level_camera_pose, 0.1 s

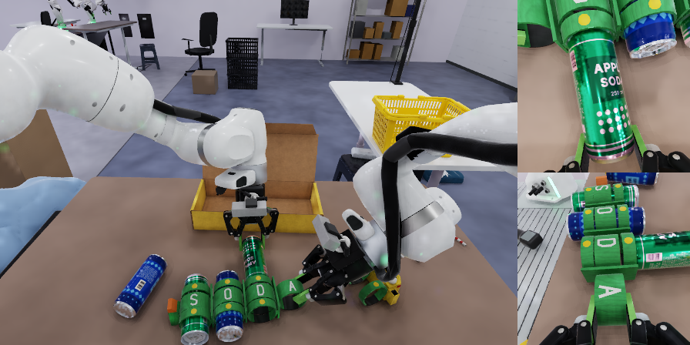R 93 551 391, -78 61 -10, -13 1 99, 35. L -10 565 534, 3 94 -35, -100 0 -10, 54. Camera 595, 1 54 84, 100 -1 0
R523638348422561490487501599035 L498641383503594465400500490054

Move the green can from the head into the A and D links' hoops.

R523638348422561489487500599000 L498641381504594465401501490014
